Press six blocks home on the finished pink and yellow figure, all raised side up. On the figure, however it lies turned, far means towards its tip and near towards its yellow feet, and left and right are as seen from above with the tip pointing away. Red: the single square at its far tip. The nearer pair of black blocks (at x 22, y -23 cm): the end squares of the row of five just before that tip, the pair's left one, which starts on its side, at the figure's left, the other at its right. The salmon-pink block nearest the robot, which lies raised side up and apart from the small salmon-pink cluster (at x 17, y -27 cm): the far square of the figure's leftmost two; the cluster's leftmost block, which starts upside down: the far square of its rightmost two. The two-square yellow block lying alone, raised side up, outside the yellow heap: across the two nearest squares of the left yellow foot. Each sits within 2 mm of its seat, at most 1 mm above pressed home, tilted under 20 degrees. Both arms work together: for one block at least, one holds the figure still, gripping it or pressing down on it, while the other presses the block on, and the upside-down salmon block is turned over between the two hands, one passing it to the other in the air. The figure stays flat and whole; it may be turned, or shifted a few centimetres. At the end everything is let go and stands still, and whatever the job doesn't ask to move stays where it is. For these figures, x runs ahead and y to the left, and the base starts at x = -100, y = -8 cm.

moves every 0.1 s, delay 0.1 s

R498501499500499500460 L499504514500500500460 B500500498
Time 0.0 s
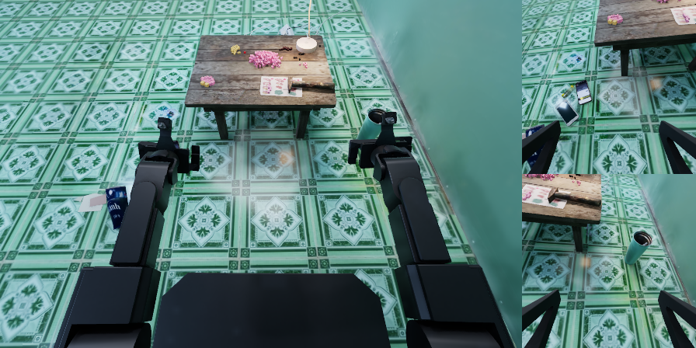C560 R575629352510552585599486497099e580606234 L439633349492556582599514501099e433606234

R496500498500497500460 L498510528500500500460
R496501496499497500460 L497513535499499500460
R493503493499496500460 L499517533498500500460
R491506489499493500474 L501521531497500500475
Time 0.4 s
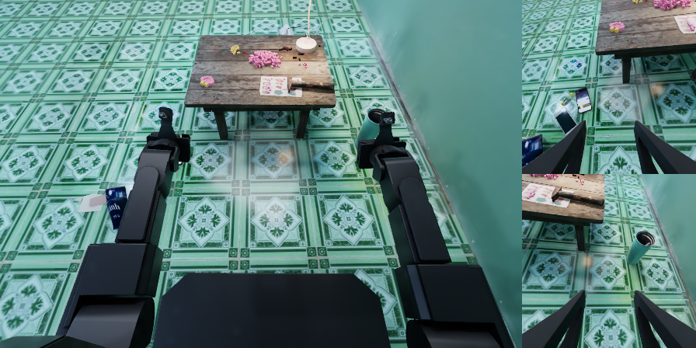C560 R574630352507553584599487500041e581606234 L438634360491554584599514501040e433605243

R490507488498492499489 L502521529496500500491
R487507486498491499500 L503519531
R482506486498489500500 L504519532
R482507484498489500500 L504520530497500500500
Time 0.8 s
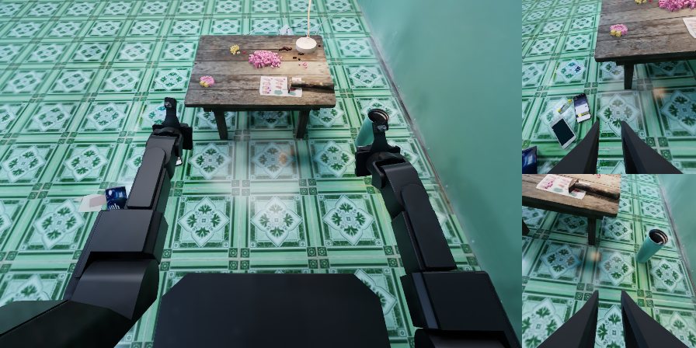C560 R569633348497556583598487512022e583605231 L436639374491554584599514502022e434600257

R483508483498488500500 L504520530497500500500
R481509483498487500500 L504522530496501500500
R482509483497488500500 L504522528496501500500
R481510483497488500500 L503522528496500500500
